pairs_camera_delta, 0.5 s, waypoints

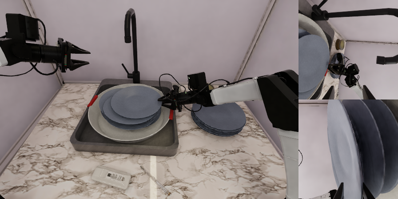R 55 11 697, -91 14 39, 34 79 51, 23. L -239 -159 562, 76 -9 64, 30 -83 -47, 38. Camera 563, 2 -77 -64

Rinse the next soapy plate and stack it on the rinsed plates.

R: position x=-3 y=+4 z=+2 rotation rx=-0.2 ry=-0.1 rz=-0.3 grip=+1 | L: position x=+0 y=+0 z=+0 rotation rx=+0.1 ry=+0.0 rz=+0.1 grip=+1
